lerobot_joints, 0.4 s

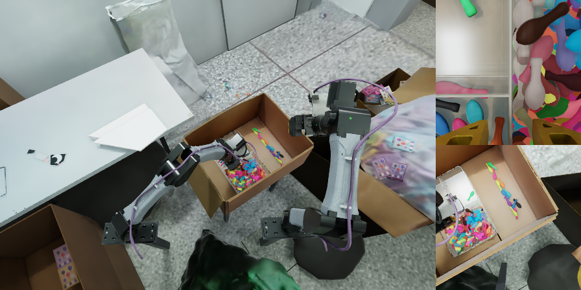R joints -12 76 98 -84 -7 -12, 272 -346 324, 49 2 -87, 3 -100 -1, 92. L joints -51 157 114 -32 2 8, 338 -117 -121, 13 -23 -96, -86 -51 0, 25. Camera -127 -48 988, 46 0 -89, -3 -100 -2
{"right_j1.pos": -11.6, "right_j2.pos": 76.2, "right_j3.pos": 98.4, "right_j4.pos": -83.9, "right_j5.pos": -6.9, "right_j6.pos": -11.6, "right_grip.pos": 99, "left_j1.pos": -51.0, "left_j2.pos": 156.7, "left_j3.pos": 113.9, "left_j4.pos": -32.0, "left_j5.pos": 2.3, "left_j6.pos": 7.9, "left_grip.pos": 27}

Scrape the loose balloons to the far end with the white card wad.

{"right_j1.pos": -11.6, "right_j2.pos": 76.2, "right_j3.pos": 98.4, "right_j4.pos": -83.9, "right_j5.pos": -6.9, "right_j6.pos": -11.6, "right_grip.pos": 100, "left_j1.pos": -51.0, "left_j2.pos": 151.1, "left_j3.pos": 113.6, "left_j4.pos": -38.0, "left_j5.pos": 2.2, "left_j6.pos": 8.0, "left_grip.pos": 40}
